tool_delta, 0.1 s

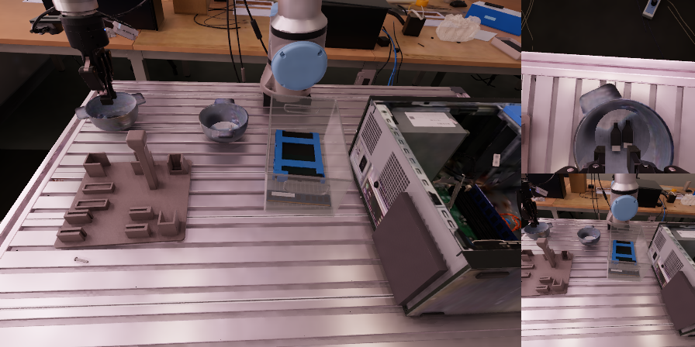R -346 382 597, 2 99 -12, -12 12 99, 27. Camera 466, 4 73 68, 100 -5 0

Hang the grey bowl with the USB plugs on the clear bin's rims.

R491532487495502522499
